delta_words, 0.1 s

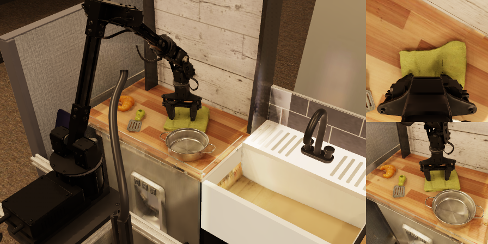R -8 652 952, 4 100 4, 98 -3 -20, 42. Camera 673, -1 58 82, 100 1 0

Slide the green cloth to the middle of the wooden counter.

R left 17 down 6 near 3 tipnear 1 ccw 1 tipleft 1 open 1
